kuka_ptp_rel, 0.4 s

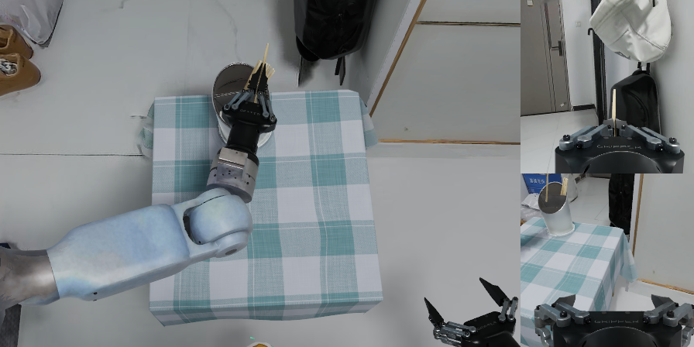R joints -112 76 71 136 19 -33 -38, 302 -320 172, 77 24 -59, 29 -96 -1, 103. L joints -11 -58 68 -98 -70 -11 -55, 677 -9 297, 96 -26 -7, -27 -96 -8, 3. Camera 174 17 1129, 35 -1 -94, -4 -100 0

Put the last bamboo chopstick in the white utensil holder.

L: PTP_REL {A1 2.79, A2 -1.21, A3 -3.79, A4 11.71, A5 9.43, A6 -9.41, A7 6.90}
L: GRIP(0.0)
